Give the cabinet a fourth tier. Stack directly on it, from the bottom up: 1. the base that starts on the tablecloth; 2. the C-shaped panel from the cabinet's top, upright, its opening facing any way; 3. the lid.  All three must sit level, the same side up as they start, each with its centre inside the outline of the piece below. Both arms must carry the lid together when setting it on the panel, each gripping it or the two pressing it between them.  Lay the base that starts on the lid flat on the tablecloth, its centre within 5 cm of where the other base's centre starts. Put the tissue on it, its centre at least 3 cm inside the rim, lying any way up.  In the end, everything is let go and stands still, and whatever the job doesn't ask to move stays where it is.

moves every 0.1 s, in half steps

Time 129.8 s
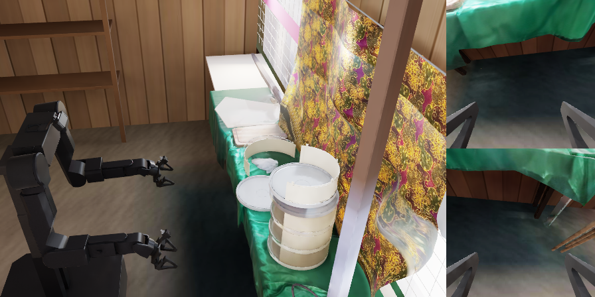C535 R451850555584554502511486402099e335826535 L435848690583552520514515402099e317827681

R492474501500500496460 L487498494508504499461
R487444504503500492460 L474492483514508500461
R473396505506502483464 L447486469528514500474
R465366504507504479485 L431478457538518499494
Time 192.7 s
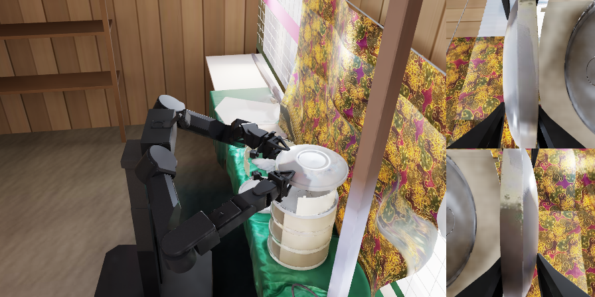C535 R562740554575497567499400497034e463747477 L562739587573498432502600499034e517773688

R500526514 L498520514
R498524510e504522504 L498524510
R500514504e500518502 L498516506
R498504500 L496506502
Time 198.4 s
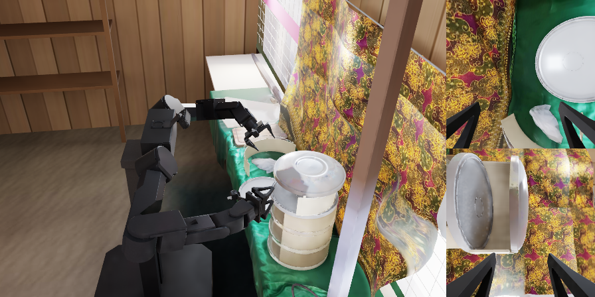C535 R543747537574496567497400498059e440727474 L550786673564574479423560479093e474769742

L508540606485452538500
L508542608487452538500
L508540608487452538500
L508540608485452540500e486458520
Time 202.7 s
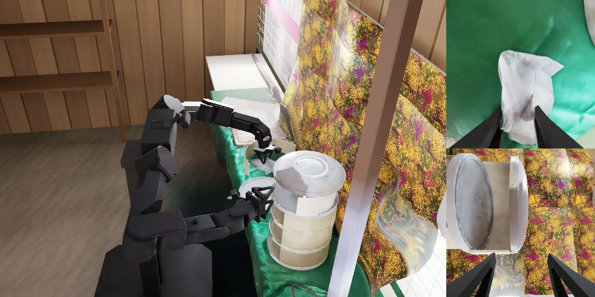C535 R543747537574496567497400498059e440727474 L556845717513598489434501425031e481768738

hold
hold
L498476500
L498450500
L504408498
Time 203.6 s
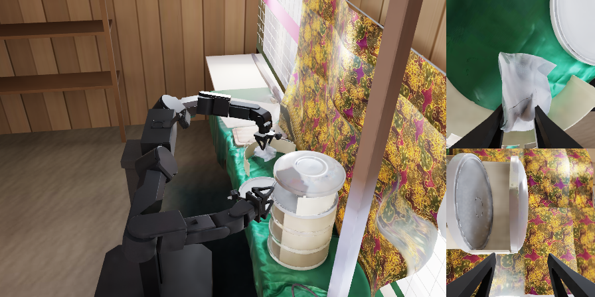C535 R543747537574496567497400498059e440727474 L554820717508599490434498425031e477759744

L512358486498500490490
L507384438496504488490
L504412400496502486490e512462500
L492448362494508488490e526474490
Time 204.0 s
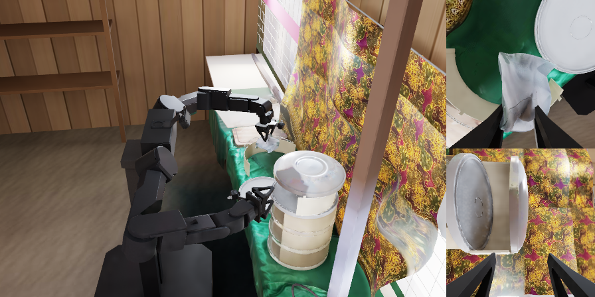C535 R543747537574496567497400498059e440727474 L555802705513598488437499422031e478754744

L486470354496510490490
L487490346494510492490
L485496340494512494490
L481498344494510494490e567506453
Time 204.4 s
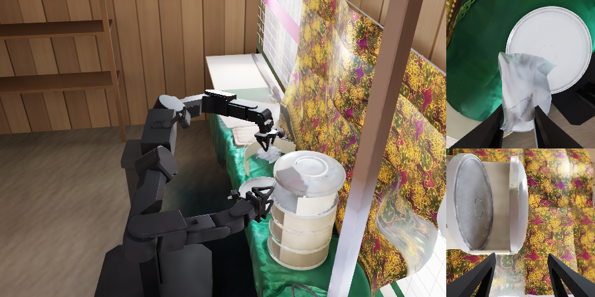C535 R543747537574496567497400498059e440727474 L554800681517597486437500423031e485755740

L481498350496508494490e571498447
L484522384500510494490
L492546408496510492490
L491580458
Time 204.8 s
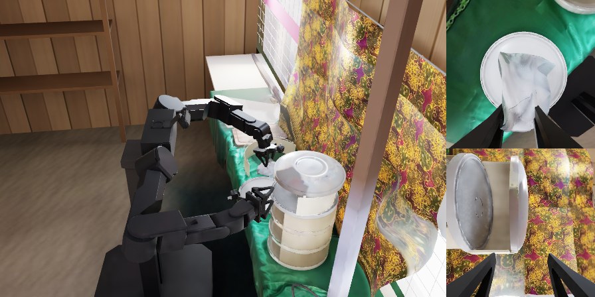C535 R543747537574496567497400498059e440727474 L552805657522596483434501425031e497759730

L490596488e506522486
L498572504e504504494
L502548510
L506514504
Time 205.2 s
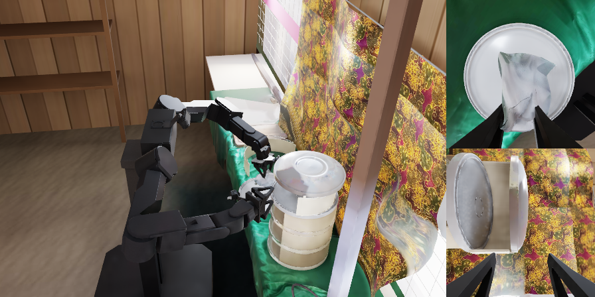C535 R542747537574496567497400498059e440727474 L551820655520596482433500426031e497762728

L504504504
hold
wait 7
L502522500
L502548500
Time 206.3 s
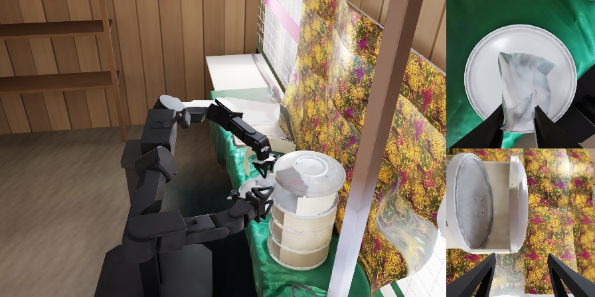C535 R542747537574496567497400498059e440727474 L552822656522596482433501425031e497763728

L496572502
L492582500
L496570502
L498560502
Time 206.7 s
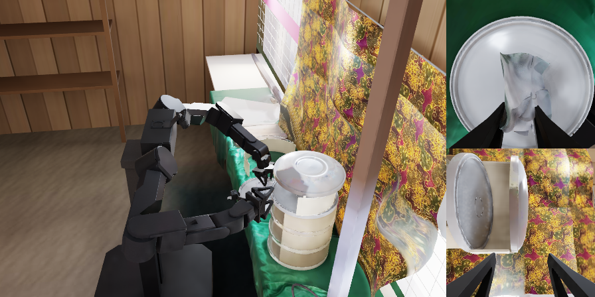C535 R542747537574496567497400498059e440727474 L553834655523596481434501425031e497768726

L490554504
L484548502502500506490
L490526502502500504540
L500506500502500500540
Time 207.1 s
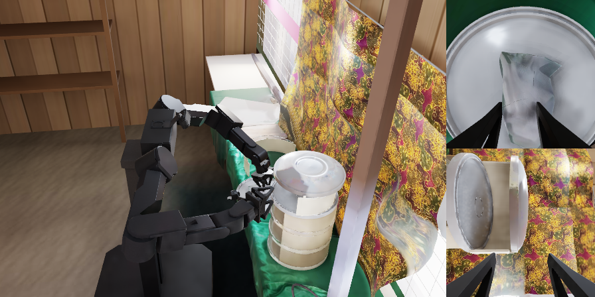C535 R542747537574496567497400498059e440727474 L551841656520596482434500425050e497771724

L502500498500500500540
L500500498500500500534
L500500498500500500522
L500500498500500500510
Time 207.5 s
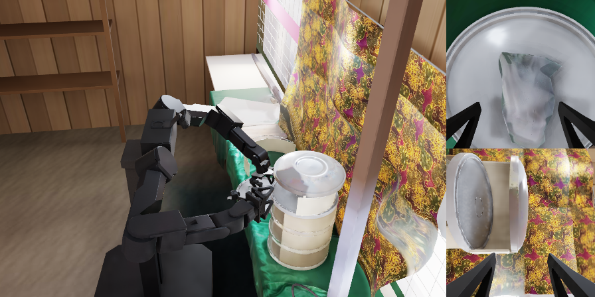C535 R542747537574496567497400498059e440727474 L551841656520596482434500425093e497771724

hold
hold
hold
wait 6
L500472500
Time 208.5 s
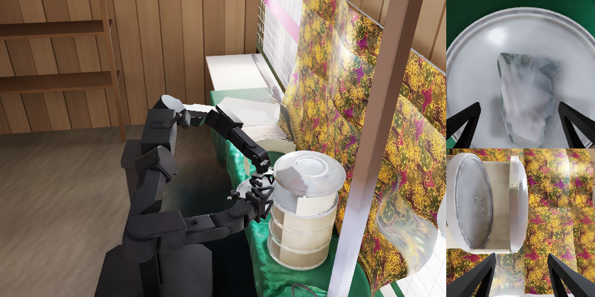C535 R542747537574496567497400498059e440727474 L551841656519597483434500425093e497770724

L500446498
L500416496
L506394498496500494500
L490392506492498490500
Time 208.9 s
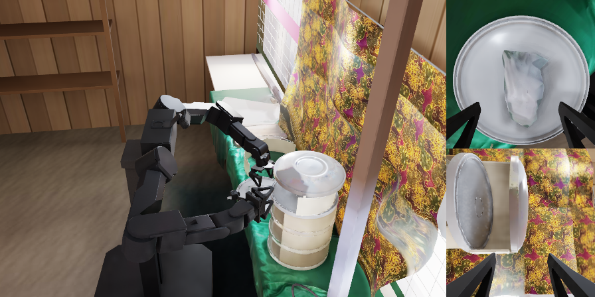C535 R542747537574496567497400498059e440727474 L550830656518597484434500425093e498766726

L472396508490496486500
L430410515484492480500
L406416515478490472500
L382428518478492472500
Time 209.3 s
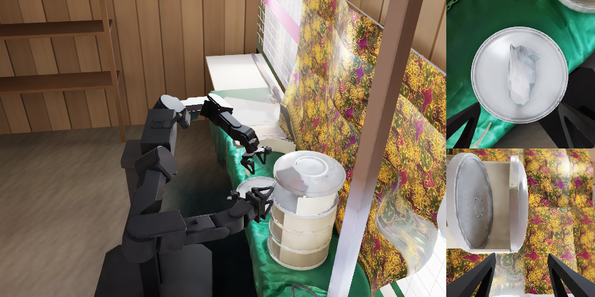C535 R542747537574496567497400498059e440727474 L539812660535591477443501418093e486761738

L378440512478494474500
L410450505484498480500e423498541
L436464503490500488500e446500525
L474478498494500494500
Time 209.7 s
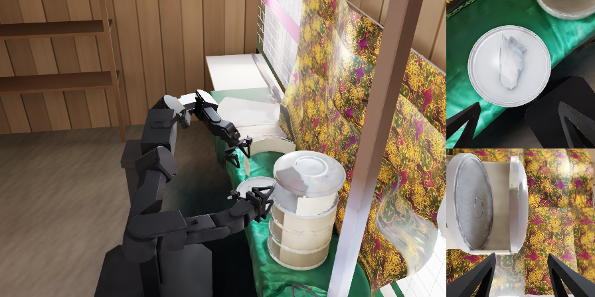C535 R543747537574496567497400498060e440727474 L524805662546584470446500416093e472760746

L490488502
L500490504
L502490504
L502492504
L502492504
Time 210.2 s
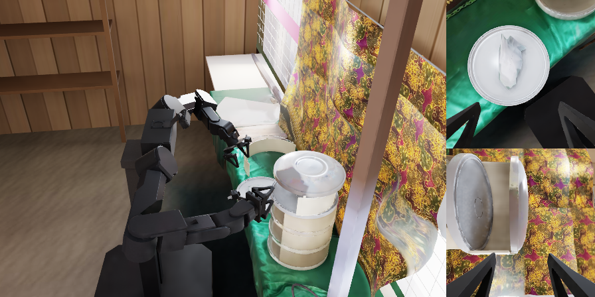C535 R543747537574496567497400498060e440727474 L523804662546583470446500416093e471760746

L500494504
L500496502
hold
hold
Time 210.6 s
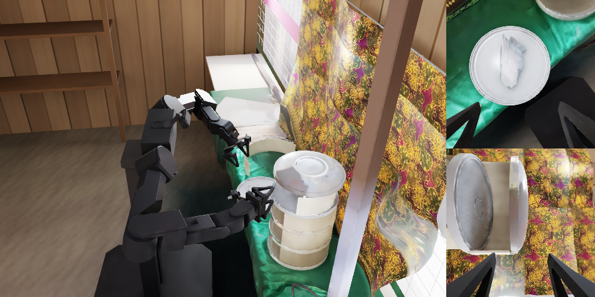C535 R543747537574496567497400498060e440727474 L523804662547583470446500416093e471760746

hold
hold
hold
hold
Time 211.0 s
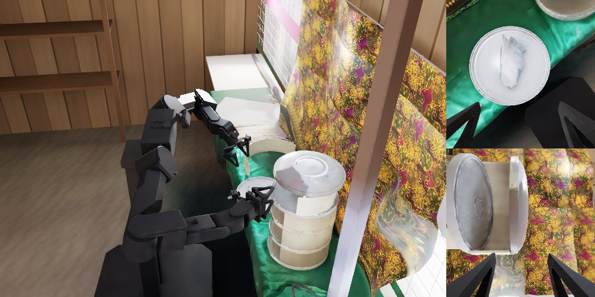C535 R543747537574496567497400498060e440727474 L523804662547583470446500416093e471760746

hold
hold
hold
hold
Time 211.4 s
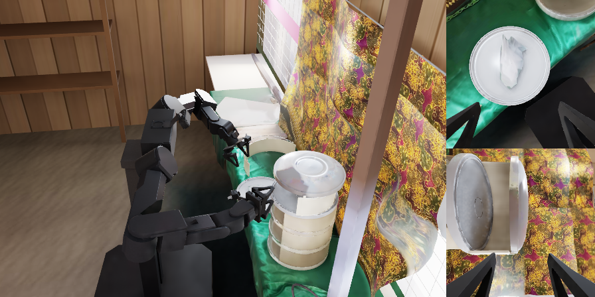C535 R543747537574496567497400498060e440727474 L523804662547583470446500416093e471760746

hold
hold
hold
hold
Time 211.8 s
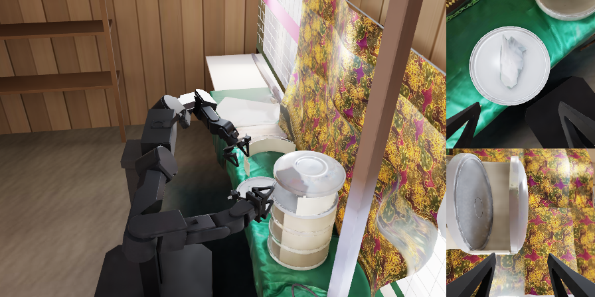C535 R543747537574496567497400498060e440727474 L523804662547583470446500416093e471760746

done
